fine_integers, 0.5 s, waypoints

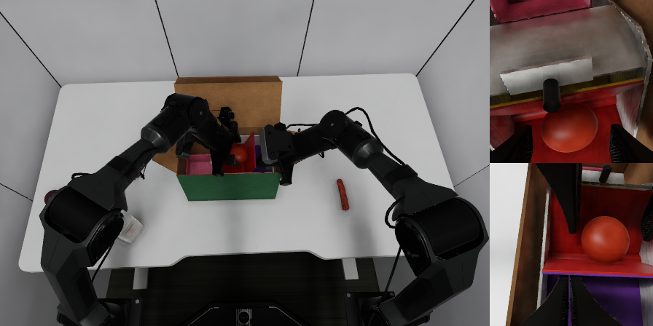R 333 -45 172, 4 66 -75, 99 4 9, 0. L 366 18 166, 7 -38 -92, 98 -12 13, 53. Camera 1 -1 880, 42 -1 -91, -1 -100 0
33279,-4473,17154,-17555,-18975,-7541,0,36569,1751,16646,21029,18211,-2821,5344

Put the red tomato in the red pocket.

33286,-4454,17177,-17564,-18963,-7553,0,36670,2536,21482,21540,15882,-1732,5488
